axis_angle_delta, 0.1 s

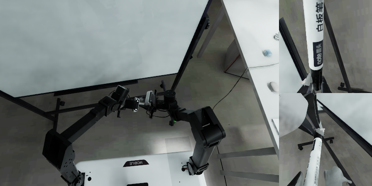R 362 -56 69, 28 93 -26, 96 -28 0, 24. L 388 45 69, 46 -12 -88, -84 25 -47, 13. Camera 41 -33 865, 44 -3 -90, -9 -100 -2

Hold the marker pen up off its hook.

right position: 0.2 -0.5 -0.5; rotation: -0.30 0.53 -0.79 1.7; gripper: 4.4
left position: 0.4 0.6 0.4; rotation: -0.72 -0.65 -0.25 0.7; gripper: 0.0
